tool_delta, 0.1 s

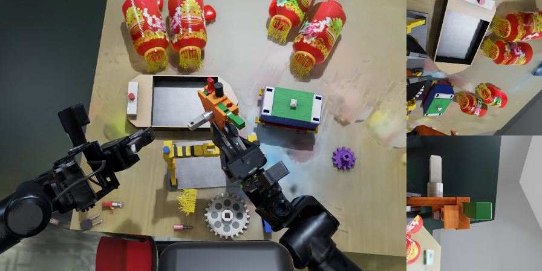R 33 852 228, -55 -8 83, 82 16 56, 10. L -128 873 213, 49 65 58, 77 -63 6, 23. Camera 1162, 0 97 24, 100 0 0

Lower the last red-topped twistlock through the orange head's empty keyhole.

R500500500500500500490 L484474498510499484501
